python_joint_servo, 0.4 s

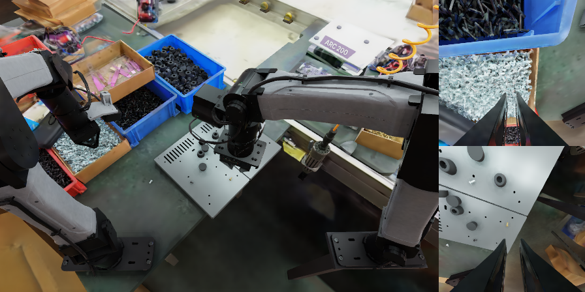R joints 60 112 90 -68 -1 83, 184 10 94, -1 0 -100, -40 -92 0, 23. L joints 18 97 66 -60 0 66, 274 399 74, -1 0 -100, -74 -67 1, 16. Camera -91 62 614, 54 -1 -84, -2 -100 0
right.servo_j([1.048, 1.957, 1.577, -1.192, -0.012, 1.450])
right.gripper.move(0.023)
left.servo_j([0.319, 1.685, 1.149, -1.046, 0.000, 1.154])
left.gripper.move(0.016)

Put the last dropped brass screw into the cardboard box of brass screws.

right.servo_j([1.067, 2.004, 1.600, -1.174, -0.005, 1.462])
right.gripper.move(0.024)
left.servo_j([0.319, 1.679, 1.147, -1.046, 0.000, 1.154])
